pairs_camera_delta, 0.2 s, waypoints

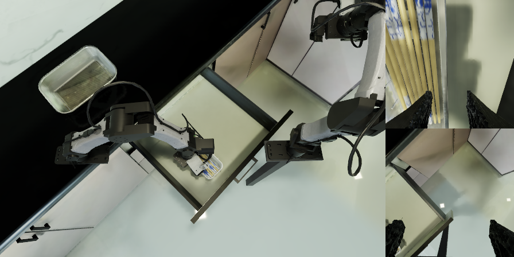R 412 -284 727, -2 -9 100, 100 -2 2, 94. L -26 132 1050, -3 36 93, -74 62 -26, 41. Camera 894, -1 -36 -93

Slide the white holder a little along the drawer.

L: position x=+7 y=+3 z=+2 rotation rx=+0.1 ry=+1.2 rz=-1.5 grip=-1
